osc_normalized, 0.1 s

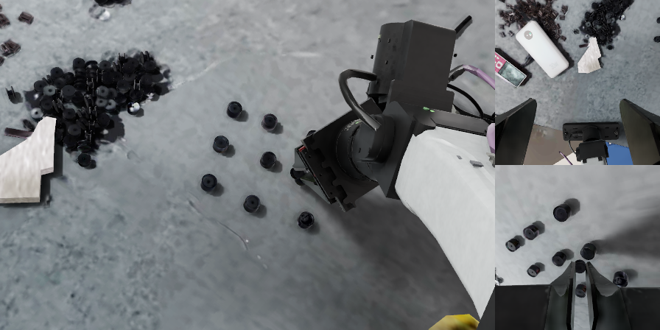R 352 -98 39, 43 7 -90, -55 -77 -33, 11. L 282 221 304, 47 -1 -88, -3 -100 0, 87. Camera -1 19 677, 46 -7 -89, 25 -94 21

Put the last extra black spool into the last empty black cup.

[0.000, 0.000, 0.002, 0.000, 0.000, 0.000, 0.91, 0.000, 0.000, 0.000, 0.000, 0.000, 0.000, -1.00]
